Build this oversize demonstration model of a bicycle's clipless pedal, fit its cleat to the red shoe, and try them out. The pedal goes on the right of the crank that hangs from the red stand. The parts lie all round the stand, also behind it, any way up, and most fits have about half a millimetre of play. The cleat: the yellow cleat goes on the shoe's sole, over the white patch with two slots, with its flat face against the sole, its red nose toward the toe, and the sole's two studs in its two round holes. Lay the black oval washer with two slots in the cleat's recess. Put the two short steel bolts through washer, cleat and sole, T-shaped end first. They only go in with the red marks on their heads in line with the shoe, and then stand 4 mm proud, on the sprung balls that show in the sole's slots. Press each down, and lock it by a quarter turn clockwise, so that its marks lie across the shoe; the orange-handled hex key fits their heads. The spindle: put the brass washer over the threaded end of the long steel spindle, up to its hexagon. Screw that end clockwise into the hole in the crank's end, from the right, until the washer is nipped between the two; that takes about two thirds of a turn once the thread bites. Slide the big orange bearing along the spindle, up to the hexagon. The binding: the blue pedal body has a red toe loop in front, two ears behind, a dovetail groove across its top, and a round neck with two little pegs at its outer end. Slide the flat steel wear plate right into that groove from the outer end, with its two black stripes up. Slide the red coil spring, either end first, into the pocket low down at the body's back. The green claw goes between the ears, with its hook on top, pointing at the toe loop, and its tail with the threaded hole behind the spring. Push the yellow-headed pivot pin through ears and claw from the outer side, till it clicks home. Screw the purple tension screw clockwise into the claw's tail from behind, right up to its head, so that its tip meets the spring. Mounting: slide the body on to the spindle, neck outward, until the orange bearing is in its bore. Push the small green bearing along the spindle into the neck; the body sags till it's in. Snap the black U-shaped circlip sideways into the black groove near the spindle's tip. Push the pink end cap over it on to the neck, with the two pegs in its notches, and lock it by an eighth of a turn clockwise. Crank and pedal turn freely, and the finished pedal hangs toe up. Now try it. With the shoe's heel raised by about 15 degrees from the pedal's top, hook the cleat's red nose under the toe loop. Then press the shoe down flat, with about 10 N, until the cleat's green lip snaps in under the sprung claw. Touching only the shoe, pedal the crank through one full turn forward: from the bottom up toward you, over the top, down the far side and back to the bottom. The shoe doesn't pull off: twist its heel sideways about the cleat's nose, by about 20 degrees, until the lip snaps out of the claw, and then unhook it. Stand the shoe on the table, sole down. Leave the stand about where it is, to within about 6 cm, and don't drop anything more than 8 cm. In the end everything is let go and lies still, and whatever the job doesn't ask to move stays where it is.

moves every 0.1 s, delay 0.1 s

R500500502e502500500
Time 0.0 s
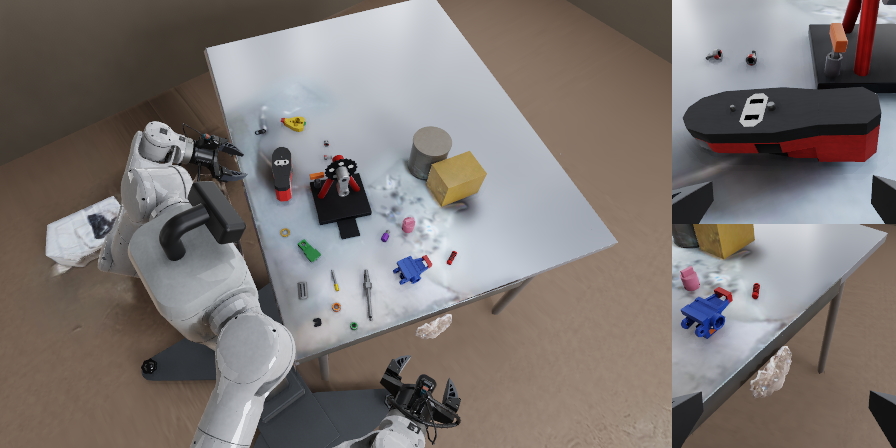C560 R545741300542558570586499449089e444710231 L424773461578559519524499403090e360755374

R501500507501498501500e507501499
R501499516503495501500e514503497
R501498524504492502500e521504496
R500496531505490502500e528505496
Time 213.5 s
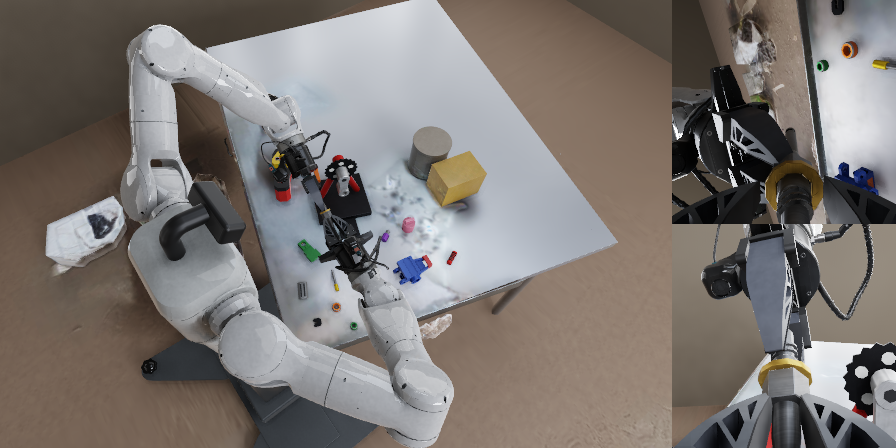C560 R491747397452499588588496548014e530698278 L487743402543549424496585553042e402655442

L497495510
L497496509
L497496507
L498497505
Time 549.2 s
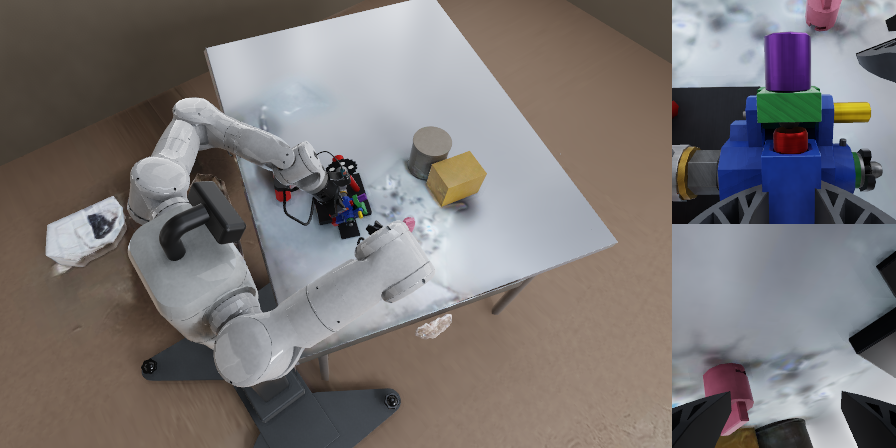C560 R537783409510573567414472543060e520667329 L501770421544589511524501403025e403716451

R509502510494505497500
R508502509494504498500
R507503508494504498500
R507502508495504497500
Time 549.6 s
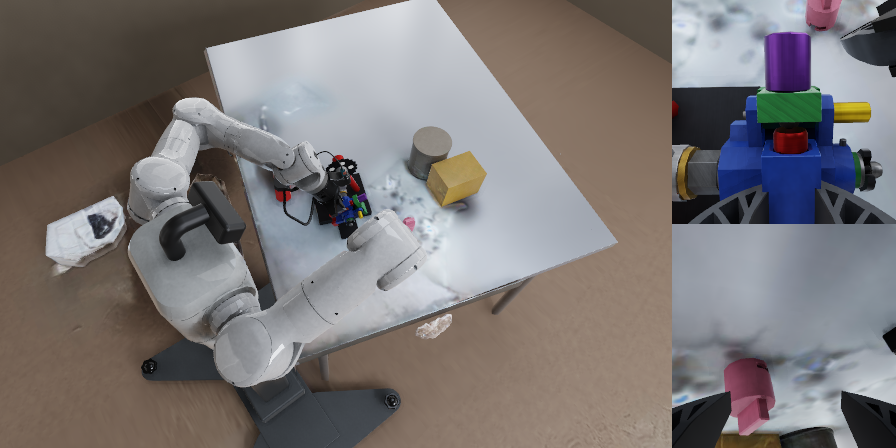C560 R541784412518579559417481552060e517666334 L501770421544589511524501403025e403716451

R506503508495503498500
R505503507496503498500
R504501506497502498500
R502502505497502499500
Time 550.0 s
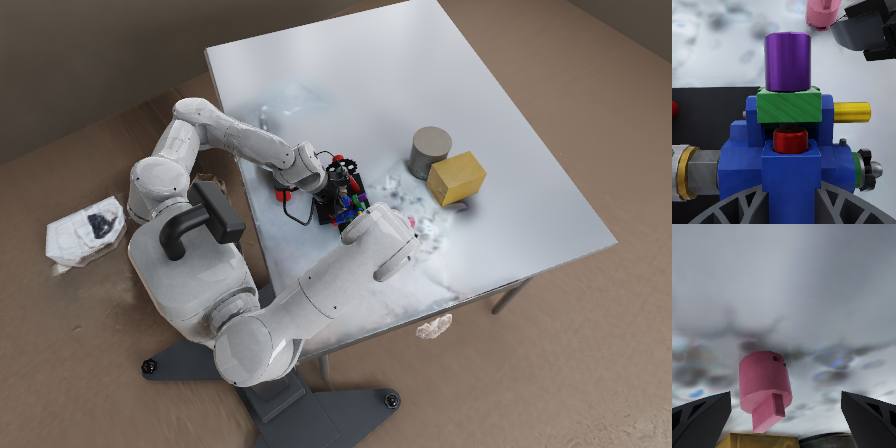C560 R544786415524582552419487557060e515667338 L501770421544589511524501403025e403716451

R504502505497502499500
R503502505497502499500
R503501505497502499500
R502501505498502499500
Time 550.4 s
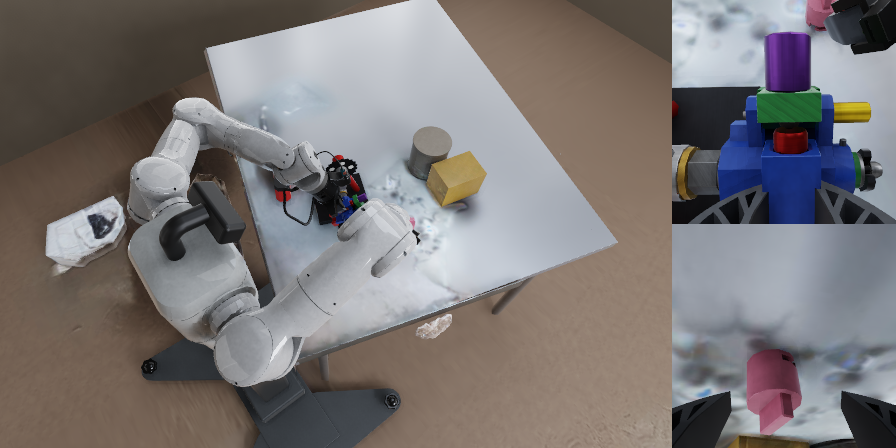C560 R546786416527584547421492560060e513668341 L501770421544589511524501403025e403716451

R502501504498502499500
R501502503
R501501504498501500500
R502501503
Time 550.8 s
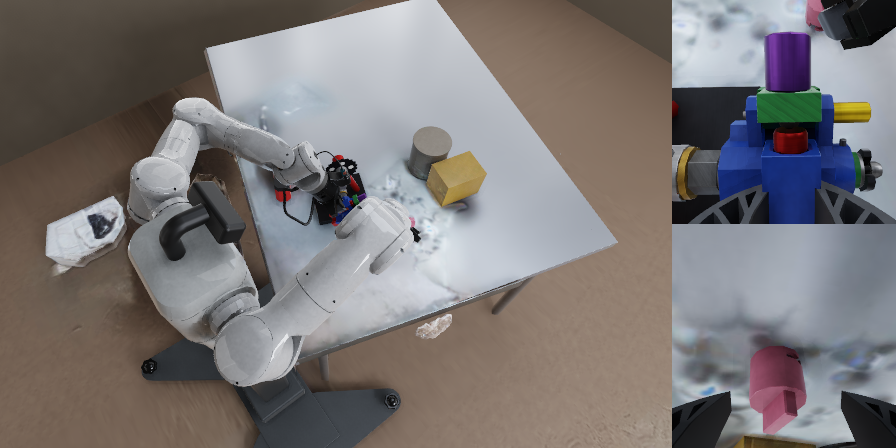C560 R547787417529584545422494562060e513669342 L501770421544589511524501403025e403716451

R501500504499501499500
R501501503498501499500e495501507
R500502504498501500500
R502501503498501499500
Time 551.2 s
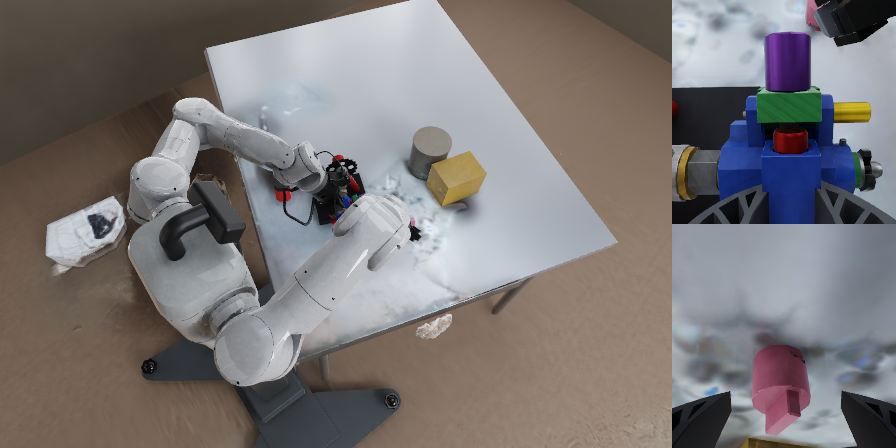C560 R548787418531586542423497564060e511670344 L501770421544589511524501403025e403716451

R502501502
R502501503498501500500
R503502502498502500500
R502501503499502499500
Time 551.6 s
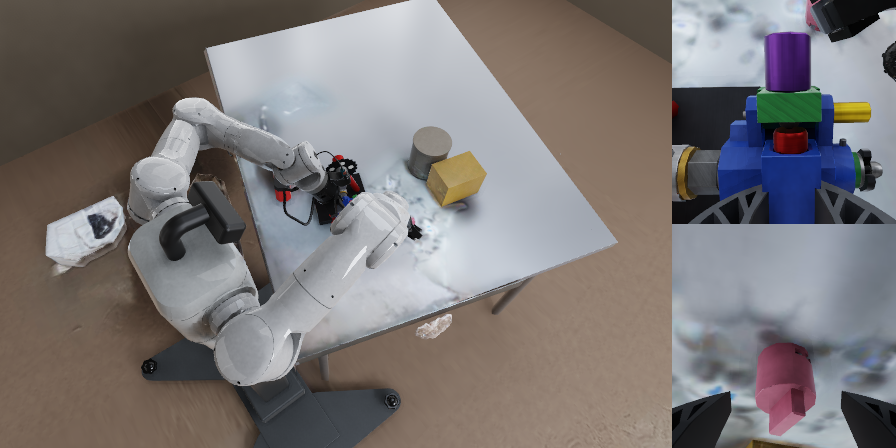C560 R549788418532586539424499565060e510671346 L501770421544589511524501403025e403716451

R499501502
R498500502
hold
hold
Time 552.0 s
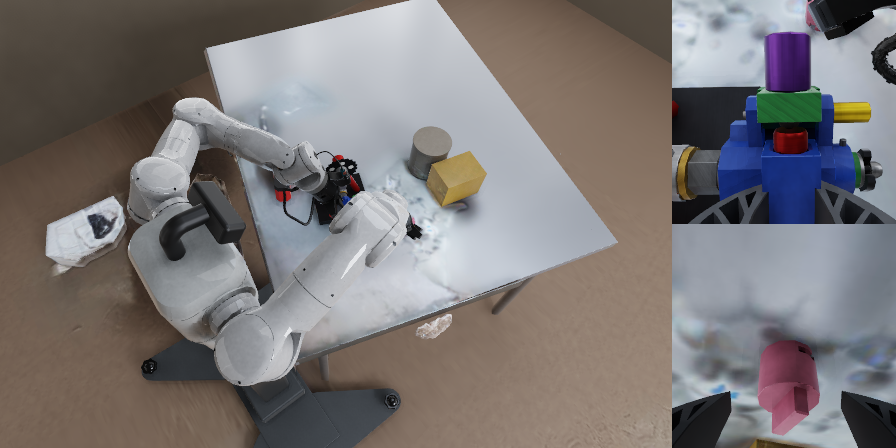C560 R549788419534586538425500566060e510671346 L501770421544589511524501403025e403716451

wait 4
R501504502
R503507503
R502506502
R502505501
R502506502
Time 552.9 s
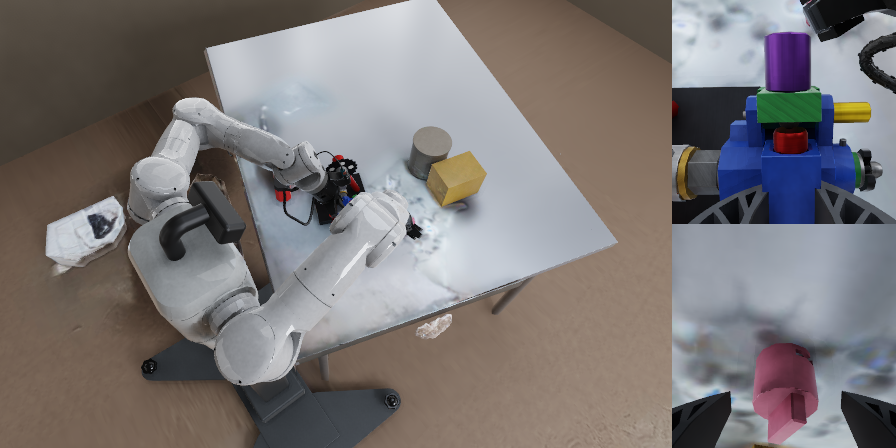C560 R550790420533586538425500566060e510674347 L501770421544589511524501403025e403716451

R503506502
R503506502
R503505502
R502505502
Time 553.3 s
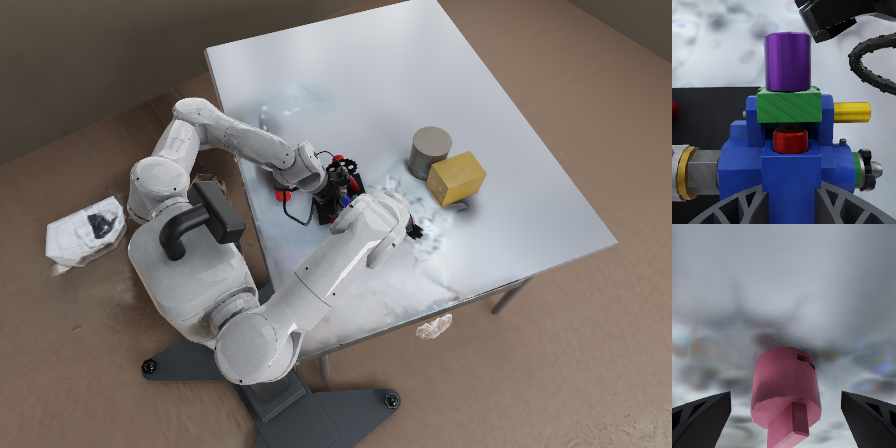C560 R551792421533586538425500567060e511676348 L501770421544589511524501403025e403716451

R502504502
R501503500
R501503500
R502503501
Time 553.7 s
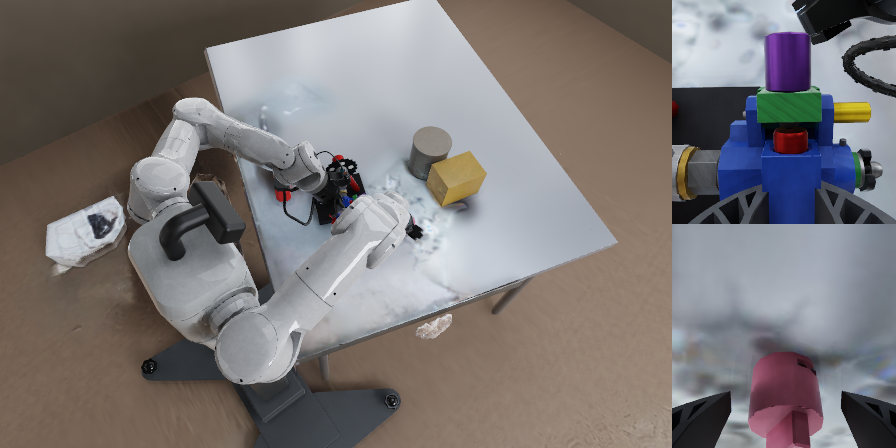C560 R551794421533586538425500567060e511678349 L501770421544589511524501403025e403716451

R502503501
R502503501
R501503501
R501503501
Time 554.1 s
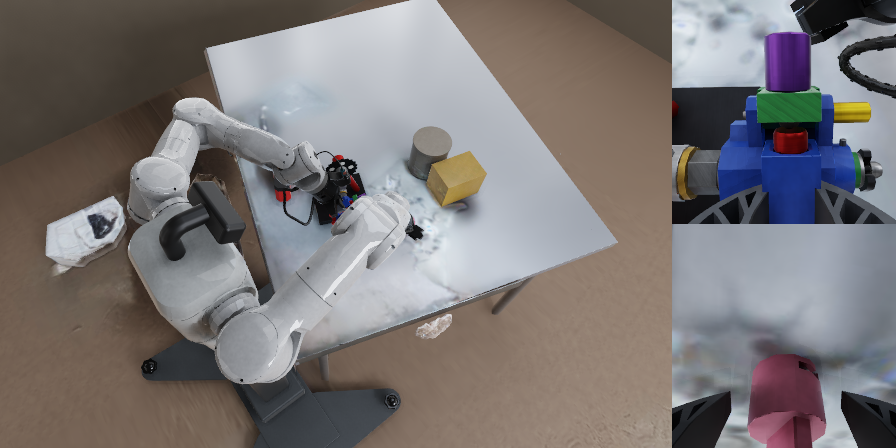C560 R552795422533586538425500567060e511679349 L501770421544589511524501403025e403716451

R501503501
R502503501500499500500
R502503501
R502503500
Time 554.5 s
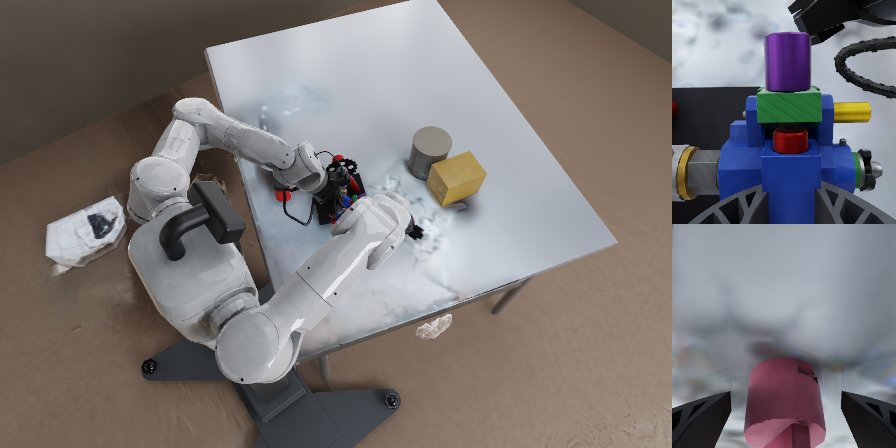C560 R552796422533586538425500566060e511680349 L501770421544589511524501403025e403716451

R501503501
R501503501
R501502500
hold
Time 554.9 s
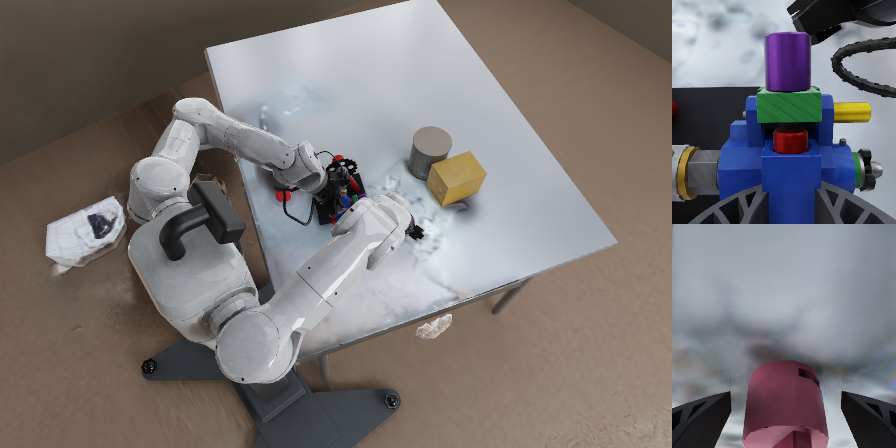C560 R553797423533586538425500566060e511681350 L501770421544589511524501403025e403716451

R501500500500499500460
R501500500500499500460
R501500499500500500460
R500500499500500500463
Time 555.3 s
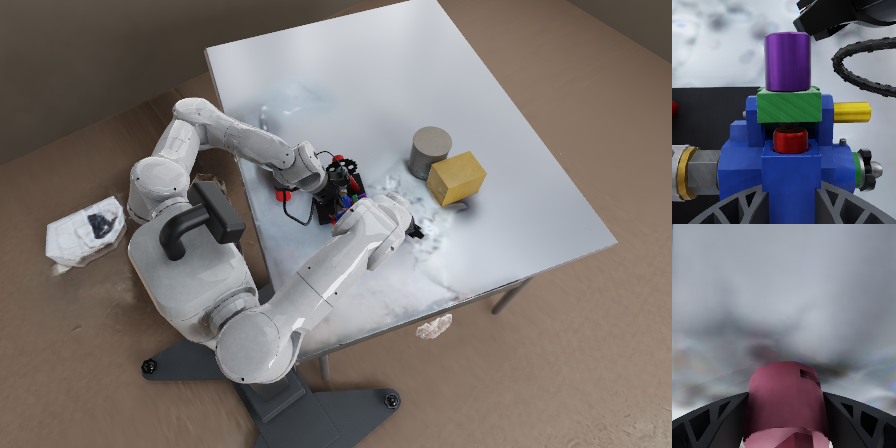C560 R553797423533586538424500565038e511681350 L501770421544589511524501403025e403716451

R500500499500500500463
R501500500500500500463
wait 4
R500496499
R500491499
R500483495501503502490
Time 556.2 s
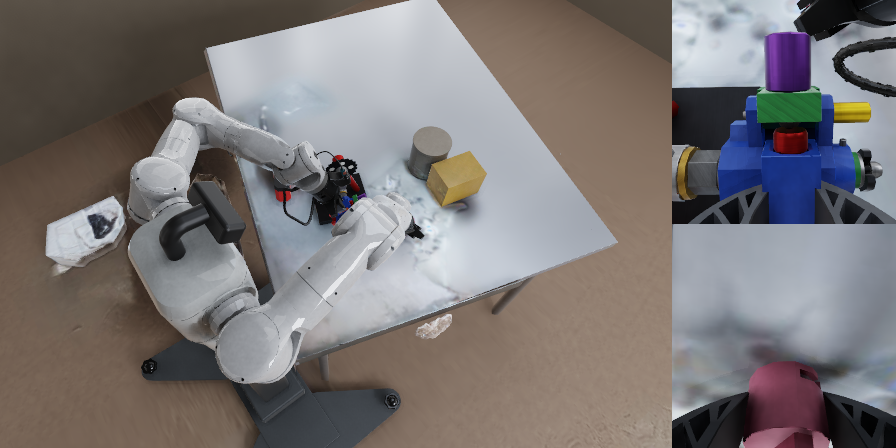C560 R553796423533587538424500565038e511680349 L501770421544589511524501403025e403716451

R499477491502505505490
R499476483503508509490
R498478479504511512490
R497479476505512513490
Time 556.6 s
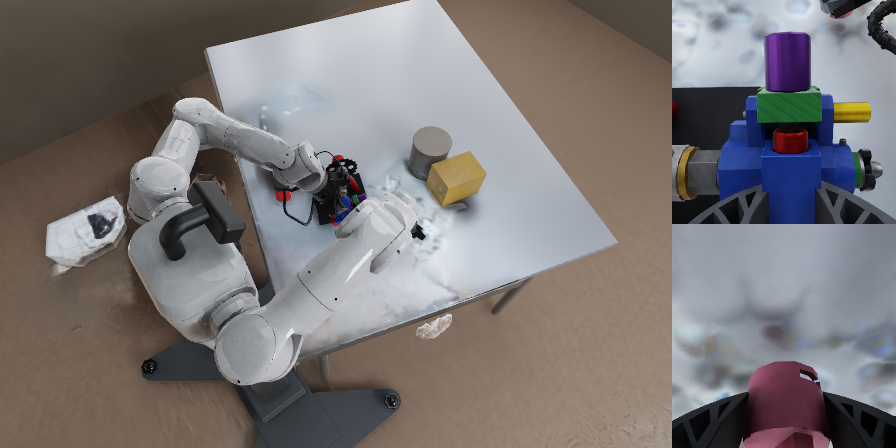C560 R552788418528588538431491572038e513673343 L501770421544589511524501403025e403716451

R496479476506512514490
R496481477505513514490
R496482479505513514490
R493487484505512513490
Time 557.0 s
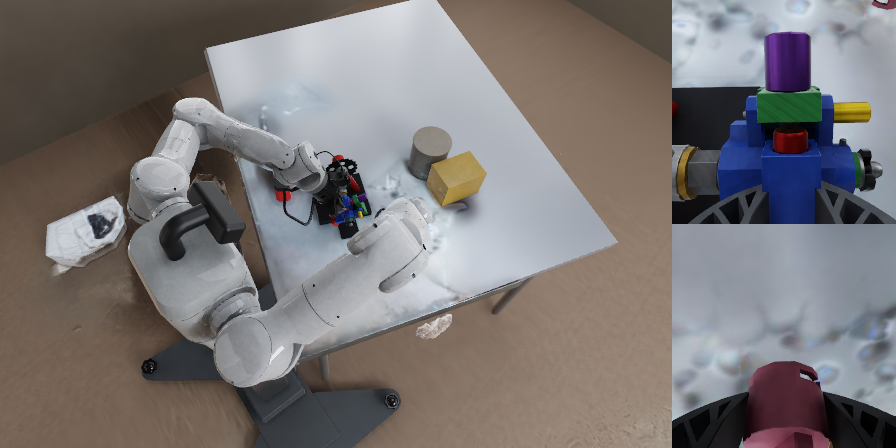C560 R550781408516590540449473582038e518666331 L501770421544589511524501403025e403716451

R493491488505511512490
R493495492503507508490
R493495493503508509490
R490495492504511512490
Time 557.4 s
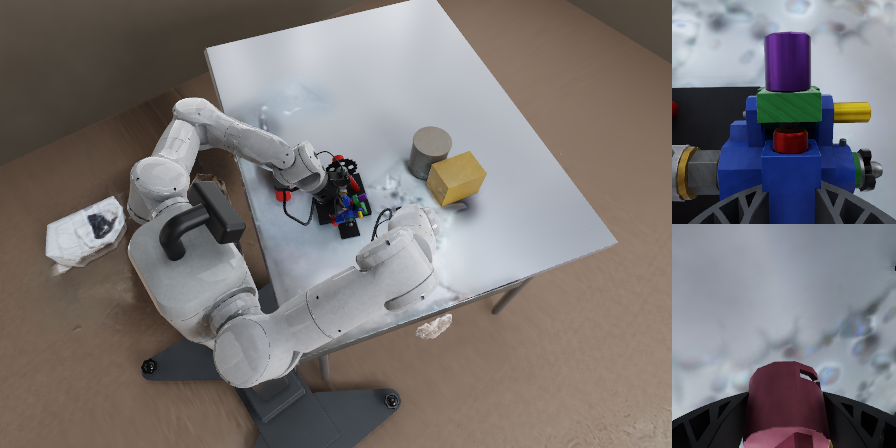C560 R548778403508590543466462586038e521663323 L501770421544589511524501403025e403716451

R494497494503507508490
R493497494503507508490
R490496493505510512490
R494497494503507508490
